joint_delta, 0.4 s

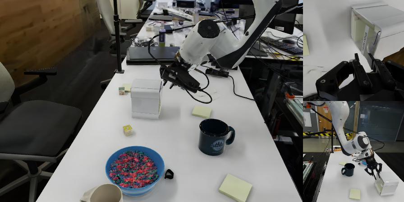R joints 27 27 -37 -125 -56 166 148, 622 -134 142, 34 -49 -80, 91 -4 41, 26. Camera 611 794 602, 8 -86 -51, -100 -9 0

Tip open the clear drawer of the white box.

R489516510517530514477499
